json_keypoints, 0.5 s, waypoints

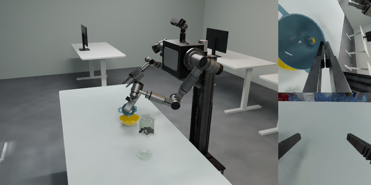R 316 -398 187, 80 1 -60, 0 -100 -1, 92. L 385 -5 163, -24 -80 -55, -67 -27 69, 2. Camera 953 1673 902, -33 -88 -34, -94 35 0
{"right": {"points": [219.9, -398.4, 258.5, 315.8, -341.6, 187.1, 316.0, -453.5, 186.0]}, "left": {"points": [413.6, 91.3, 229.2, 377.5, -7.8, 170.9, 392.2, -1.8, 155.7]}}

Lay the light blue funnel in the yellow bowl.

{"right": {"points": [221.0, -396.8, 259.4, 316.9, -339.8, 188.0, 317.2, -451.8, 186.8]}, "left": {"points": [414.8, 90.1, 202.4, 377.7, -7.7, 142.7, 391.2, -2.3, 128.9]}}
